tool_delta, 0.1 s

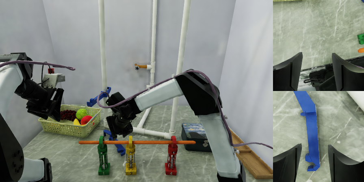R -87 460 608, -33 76 55, 86 1 50, 45. L -321 288 500, 17 76 62, 97 -1 -26, 52. Camera 520, 0 35 94, 100 0 0

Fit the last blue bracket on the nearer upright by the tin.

R510498502498504501501 L503497503498505504501
